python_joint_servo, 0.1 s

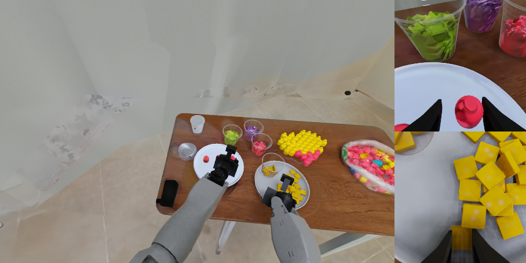R joints 13 -1 0 103 -44 -46 -52, 471 -276 25, 43 -27 -86, -54 -84 -1, 20. L joints 18 2 -39 -62 15 12 -5, 672 -118 30, 78 -43 -45, -48 -88 1, 43. Torso joints -205. Base. Camera 157 58 819, 66 -2 -75, -2 -100 0
right.servo_j([0.220, -0.020, 0.005, 1.795, -0.770, -0.810, -0.907])
right.gripper.move(0.020)
left.servo_j([0.308, 0.037, -0.672, -1.091, 0.264, 0.214, -0.080])
left.gripper.move(0.043)
torso.move(-0.205)
base.move(0.000, 0.000, 0.000)

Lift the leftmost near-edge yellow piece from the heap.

right.servo_j([0.221, -0.020, 0.005, 1.793, -0.771, -0.813, -0.912])
right.gripper.move(0.017)
left.gripper.move(0.044)
